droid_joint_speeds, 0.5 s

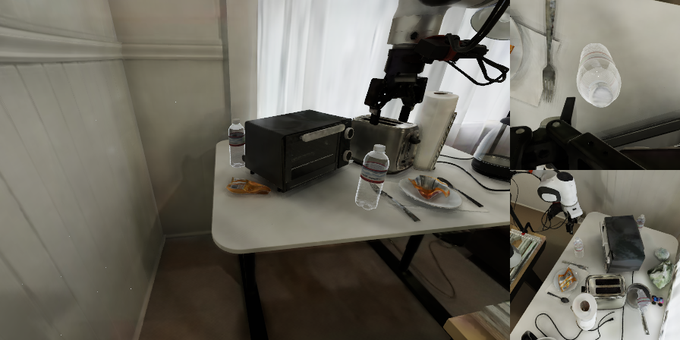R joints -30 -22 61 -138 22 126 10, 389 257 266, 0 -1 -100, -13 99 -1, 88. Camera -81 684 413, 87 -17 -46, -19 -98 0

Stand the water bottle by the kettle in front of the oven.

[0.00, 0.00, 0.00, 0.00, 0.00, 0.00, 0.00, 0.00]
